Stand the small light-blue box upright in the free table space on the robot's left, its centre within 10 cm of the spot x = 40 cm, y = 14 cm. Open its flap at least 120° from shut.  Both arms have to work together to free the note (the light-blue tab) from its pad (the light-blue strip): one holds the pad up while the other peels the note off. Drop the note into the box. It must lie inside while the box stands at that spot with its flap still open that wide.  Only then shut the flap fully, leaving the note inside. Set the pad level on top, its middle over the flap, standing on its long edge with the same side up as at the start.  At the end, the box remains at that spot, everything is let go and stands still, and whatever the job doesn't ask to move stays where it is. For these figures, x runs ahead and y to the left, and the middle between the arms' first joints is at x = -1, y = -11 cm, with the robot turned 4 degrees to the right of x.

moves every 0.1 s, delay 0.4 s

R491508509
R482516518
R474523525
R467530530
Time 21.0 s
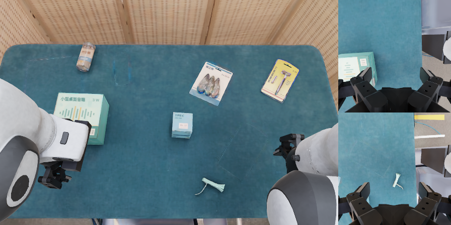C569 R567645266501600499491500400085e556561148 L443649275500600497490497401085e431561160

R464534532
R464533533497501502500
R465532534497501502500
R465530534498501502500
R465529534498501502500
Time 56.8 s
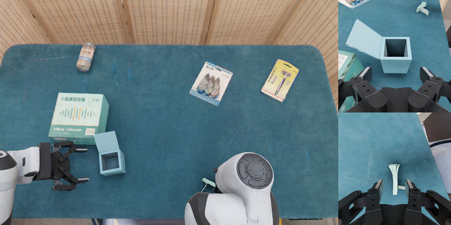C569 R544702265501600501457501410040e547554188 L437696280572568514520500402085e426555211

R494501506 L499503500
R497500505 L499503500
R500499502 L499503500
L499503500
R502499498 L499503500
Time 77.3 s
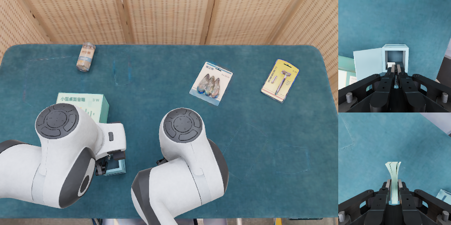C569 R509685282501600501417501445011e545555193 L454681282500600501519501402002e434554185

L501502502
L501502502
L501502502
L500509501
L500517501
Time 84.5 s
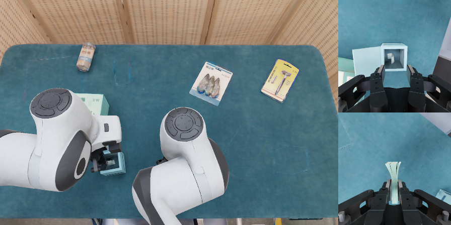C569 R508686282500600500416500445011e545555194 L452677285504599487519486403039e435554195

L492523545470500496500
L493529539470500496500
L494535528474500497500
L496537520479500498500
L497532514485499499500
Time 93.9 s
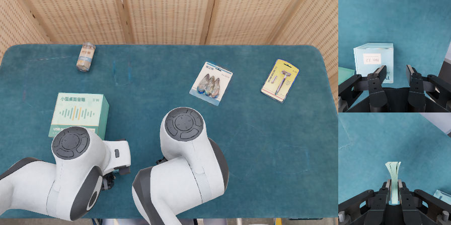C569 R508686282500600500416500445011e545555194 L456697274501600498520497402038e435553195

L499498499
L499498500
L499498501
L499498501
L499498501
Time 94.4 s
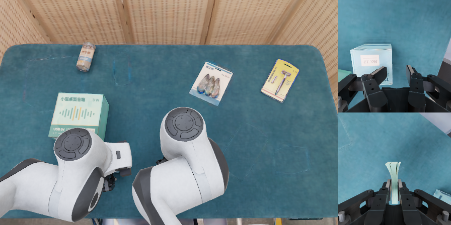C569 R508686282500600500416500445011e545555194 L456698273501600497519496402038e435553195

L499498501
L499498501
L499498501
R485500500500497500490 L499487501
R470500501500494500490 L499476501
R472500501500494500490 L499476500
R469500502499495500490 L492464501
R470501503499495499490 L486455502
R472501503499496499490 L482453503
R469501501499496499490 L471455504502503496507
R468501501499495499490 L461459503503505492507
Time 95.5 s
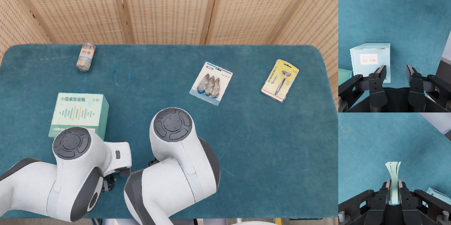C569 R501685282499600500420499440011e546555196 L456695273501600496519496402038e434553192

R469501500499495498490 L457466501503506490507
R468501500499495498490 L454470499504506488509
R468502501499495498490 L455472497504506487508
R469502502499495498490 L458474496504506486508
R470502503499495498490 L458473496504506486508
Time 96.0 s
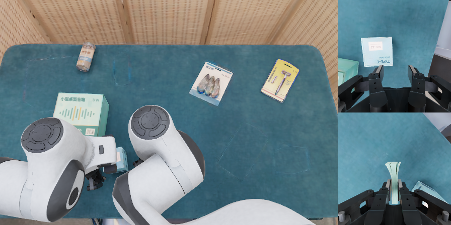C569 R489685283497600500426498433011e550557205 L447683274507600496516495401045e429555179

R470502503499495498490 L457472497504507485508
R471503504499496498490 L458471499504507486508
R470503504500496497490 L457471500504506486508
R472503504500496497490 L459472500503506487507
R475503504500496497490 L462474500502505489507
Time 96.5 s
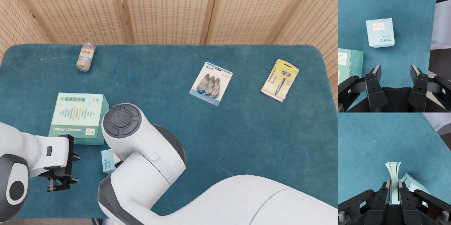C569 R476685283496600498432496427011e551560215 L431677273524597498507496400060e423557170

R479503505501497497490 L467477500502505491500
R482502506501498497490 L477484501501503494500
R485502506502498497490 L486489501500502497500
R487502505502499496490 L492493501
R490502505502499496490 L494495501
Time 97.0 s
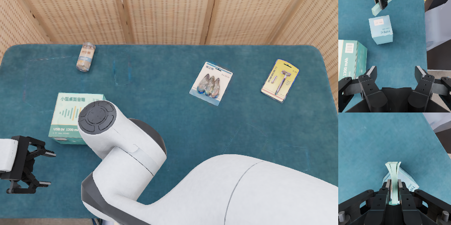C569 R464685282495600496438494422011e550564223 L417670272540592500499500400067e419559168

R491502505502499496490 L494495501
R492502505502499496490 L494495501
R492502505502500497490 L494496502
R492502505503500497490 L495498502
R495502505503500496490 L496501501
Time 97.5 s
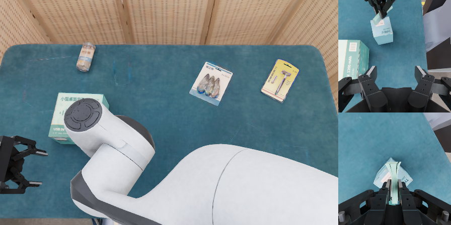C569 R459685283495600495441493420011e549567227 L415668272543590500498501400067e418559167

R499502505503501496490 L497502500
R501501505503501496490 L499503499
R502501505503502496490
R503501505503501496490
R503501505503501496490
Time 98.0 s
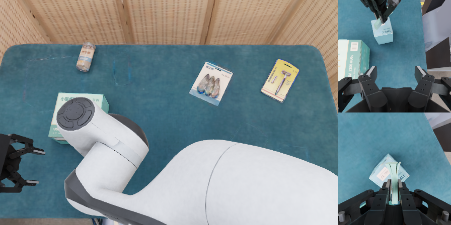C569 R455685283495600495443492418011e548568229 L414666273543590499497500400067e418559168

R501501504502501497490
R500501502
hold
hold
hold
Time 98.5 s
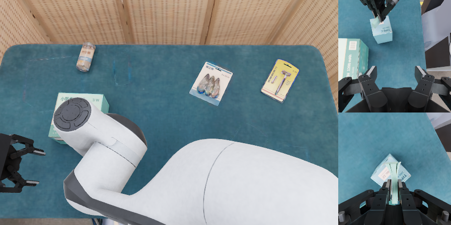C569 R456685284497600496442495419011e547568229 L414667272543590498497500400067e418559169

hold
hold
hold
R500507502
R500513503
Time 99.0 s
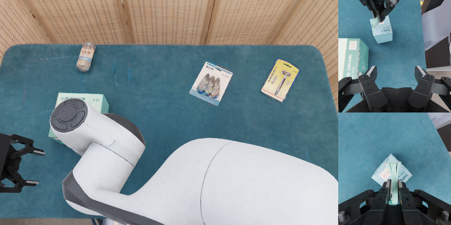C569 R456686284498600497442496419011e547569230 L414667272542591499497500400067e419559169

R499515503
R497517502
R495515502
R495513502
R495511502
R496510502
R496506502
R496506501
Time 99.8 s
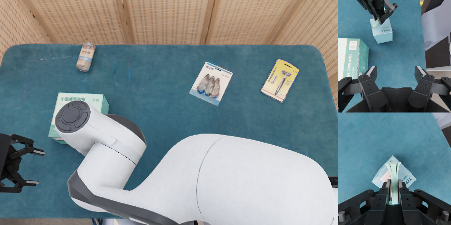C569 R457691285500600496442497419011e546571232 L414667272542591499497500400067e419559169

R496506501
R496504501
R496503501
R496502501
R496502501
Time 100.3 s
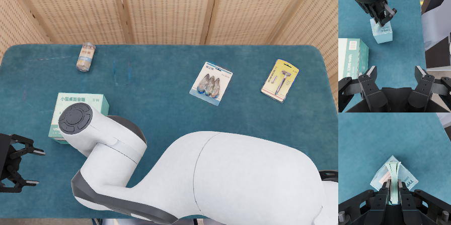C569 R457694285500600496442496419011e545573234 L414667272542591499497500400067e419559169

R496502501
R496501502
R497502501
hold
hold
hold
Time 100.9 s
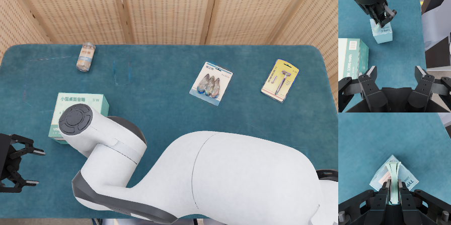C569 R456695285499600497442496419011e545573234 L414667272542591499497500400067e419559169

R501501499500500500532
R501501499500500500532
R501501499500500500532
R501500499500500500521
R501499499500500500509
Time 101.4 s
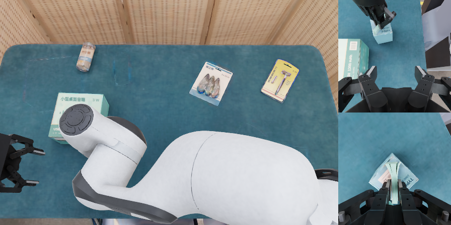C569 R455695285498600497442496419011e545573235 L414667272543590499497500400067e418559169

R501497500
R501497500
R501497500
R501497500
R502497500
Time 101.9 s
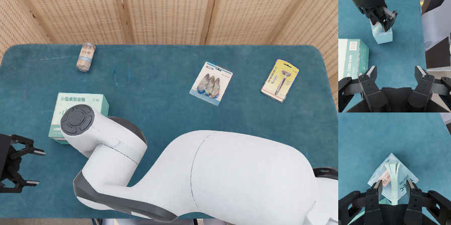C569 R455695285497600497442496419043e545573234 L414667272543590499497500400067e418559169

R502497500
R502497500
R501488500
R502479500
R502466500
R503456498
R512450496
R520447494
R534456491499498499510
R545468488499498498510
R550481485499498498510
R554488483499499497508
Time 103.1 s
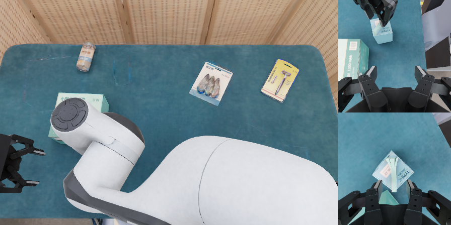C569 R455682286496600498440496420043e547568227 L414667272543590499497500400067e418559169

R553489483500499498508
R548488485501498498507
R537490489502498498500
R531491491503498498508
R525492491502498499507
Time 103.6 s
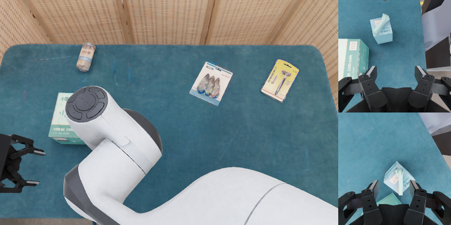C569 R468673283496600496440495420057e549560213 L414667272543590499497500400067e418559169

R522493491501498500507
R521493493
R519493494
R516494494
R513494493
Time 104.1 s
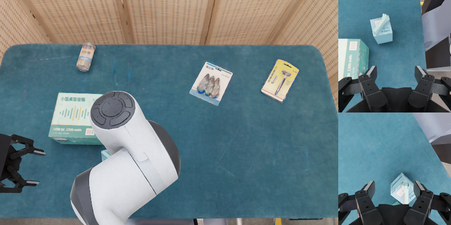C569 R480670280498600497440497420068e545555195 L414667272543590499497500400067e418559169

R512494492
R511494491
R509494491
R505495492
R502496492
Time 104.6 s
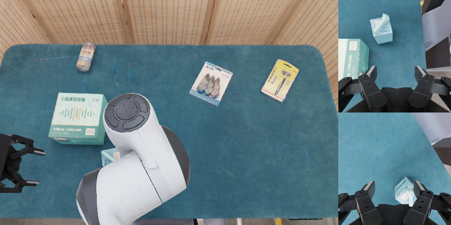C569 R486669280499600499440498420068e542555189 L414667272543590499497500400067e418559169

R500497492
R500497492498498501500
R500497492498498502500
R500497494
R501498496
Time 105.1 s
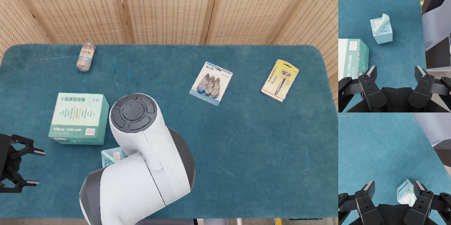C569 R488668280499600499440499420068e541555186 L414667272543590499497500400067e418559169

R501499498
hold
hold
hold
hold
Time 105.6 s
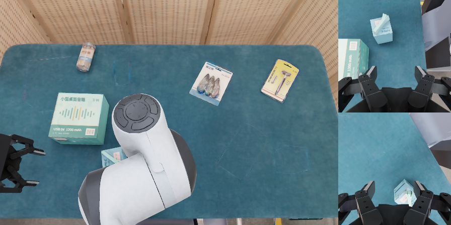C569 R488667278498600497441497419068e541555184 L414667272543590499497500400067e418559169

hold
hold
hold
hold
hold
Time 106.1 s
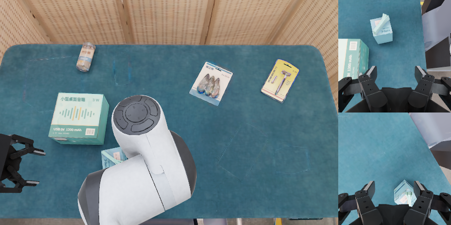C569 R488667278498600498441497419068e541555183 L414667272543590499497500400067e418559169

hold
hold
hold
hold
hold
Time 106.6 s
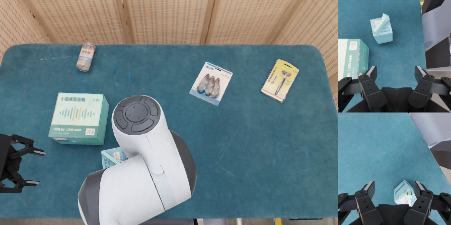C569 R488667278498600498441497419068e541555183 L414667272543590499497500400067e418559169

hold
hold
hold
hold
hold
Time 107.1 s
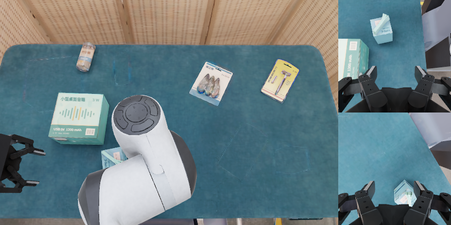C569 R488667278498600498441497419068e541555183 L414667272543590499497500400067e418559169

done
